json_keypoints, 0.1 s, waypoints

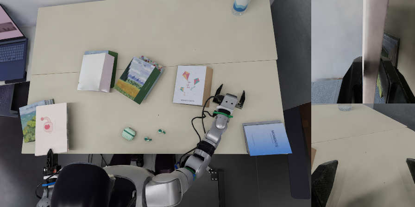R 349 -409 35, 89 -40 -21, -39 -92 5, 82. L 101 367 72, 99 12 -3, -3 3 -100, 16. Camera 134 -206 870, 19 14 -97, -1 -99 -15
{"right": {"points": [241.4, -361.1, 60.4, 368.6, -361.9, 32.2, 328.5, -455.3, 37.7]}, "left": {"points": [-18.5, 352.9, 75.7, 100.0, 367.4, 54.1, 101.2, 366.2, 90.1]}}

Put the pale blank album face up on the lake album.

{"right": {"points": [241.3, -361.1, 60.4, 368.6, -361.9, 32.1, 328.5, -455.3, 37.6]}, "left": {"points": [-0.8, 383.3, 78.3, 116.4, 407.1, 64.2, 117.3, 406.1, 84.1]}}
